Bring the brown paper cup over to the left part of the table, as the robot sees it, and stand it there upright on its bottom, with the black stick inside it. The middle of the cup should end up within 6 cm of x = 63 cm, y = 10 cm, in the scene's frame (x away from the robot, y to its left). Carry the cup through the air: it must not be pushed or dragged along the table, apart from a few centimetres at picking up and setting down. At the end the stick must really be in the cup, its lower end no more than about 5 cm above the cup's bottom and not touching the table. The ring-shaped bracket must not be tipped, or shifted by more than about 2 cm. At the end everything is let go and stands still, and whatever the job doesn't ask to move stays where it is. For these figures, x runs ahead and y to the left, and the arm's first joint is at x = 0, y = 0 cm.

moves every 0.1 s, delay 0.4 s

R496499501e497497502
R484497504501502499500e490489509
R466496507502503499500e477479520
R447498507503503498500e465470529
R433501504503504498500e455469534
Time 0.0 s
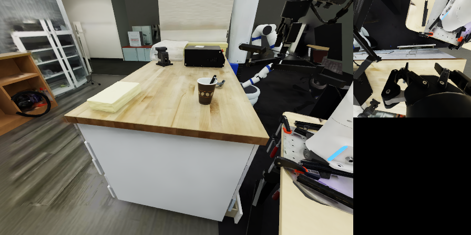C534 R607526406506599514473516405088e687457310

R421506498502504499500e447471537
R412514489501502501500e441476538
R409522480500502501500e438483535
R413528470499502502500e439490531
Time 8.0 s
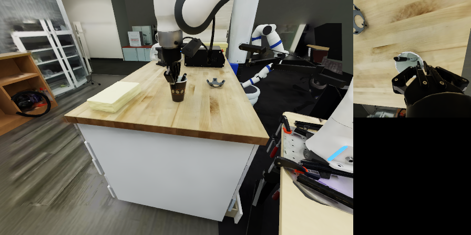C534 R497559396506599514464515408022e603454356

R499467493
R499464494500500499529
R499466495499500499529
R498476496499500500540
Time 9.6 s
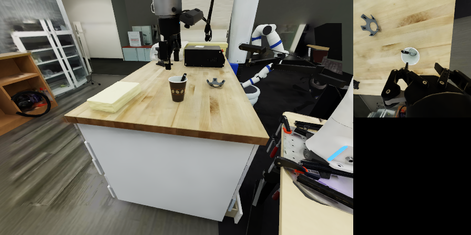C534 R496537393505599514464515408088e607450353

hold
hold
hold
hold
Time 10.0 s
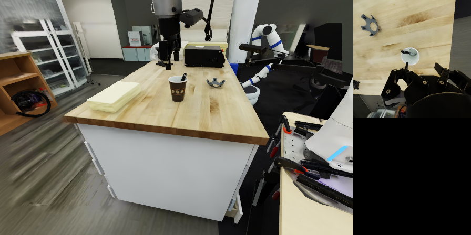C534 R496537393505599514464515408088e607450353

hold
hold
hold
hold
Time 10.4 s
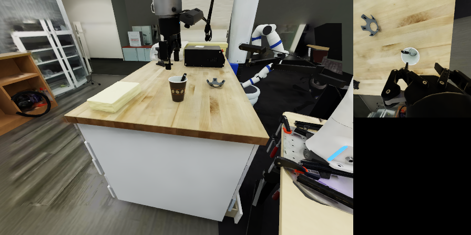C534 R496537393505599514464515408088e607450353

done
